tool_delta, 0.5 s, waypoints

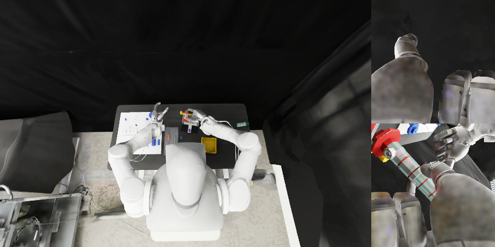R 1 1079 499, -82 56 12, -14 0 -99, 21, tips -39 -81 196, -38 -109 196, -19 -77 100, 0 -79 94, 19 -84 81. L -172 1077 569, 74 7 67, -62 46 64, 95, tips -58 48 199, -60 159 197, -17 76 101, 2 78 95, 22 81 85. Camera 1268, -1 93 37, 100 1 0

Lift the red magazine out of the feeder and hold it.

R500506497500499500479
